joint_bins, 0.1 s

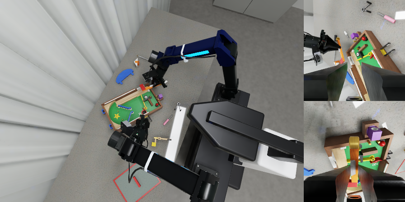R joints 4 119 81 -36 -26 -39, 426 -129 127, 17 50 -85, -75 63 22, 14. L joints -3 109 88 -66 46 -12, 364 108 259, 1 -72 -70, -14 69 -71, 24. Camera 303 190 962, 11 -26 -96, -92 -39 0

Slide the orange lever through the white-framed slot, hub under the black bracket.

133 125 127 123 112 113 0 124 131 128 131 130 126 68
